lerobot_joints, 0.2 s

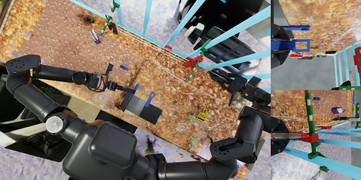R joints 57 -142 -8 -56 -113 -32 77, 587 -283 271, 18 80 -57, 98 -17 7, 11. L joints 92 98 50 -138 133 7 -13, 263 34 128, 23 -94 -27, 1 -28 96, 22. Camera 295 32 996, -1 -1 -100, 52 -86 0
{"right_j1.pos": 56.5, "right_j2.pos": -142.2, "right_j3.pos": -8.0, "right_j4.pos": -56.0, "right_j5.pos": -113.2, "right_j6.pos": -31.7, "right_j7.pos": 76.5, "right_grip.pos": 11, "left_j1.pos": 91.9, "left_j2.pos": 98.1, "left_j3.pos": 49.6, "left_j4.pos": -137.5, "left_j5.pos": 133.0, "left_j6.pos": 6.9, "left_j7.pos": -13.4, "left_grip.pos": 21}

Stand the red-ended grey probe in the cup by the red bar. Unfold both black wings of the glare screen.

{"right_j1.pos": 58.3, "right_j2.pos": -143.2, "right_j3.pos": -9.3, "right_j4.pos": -54.7, "right_j5.pos": -114.7, "right_j6.pos": -30.9, "right_j7.pos": 77.0, "right_grip.pos": 0, "left_j1.pos": 91.9, "left_j2.pos": 98.1, "left_j3.pos": 49.6, "left_j4.pos": -137.5, "left_j5.pos": 133.0, "left_j6.pos": 6.9, "left_j7.pos": -13.4, "left_grip.pos": 15}
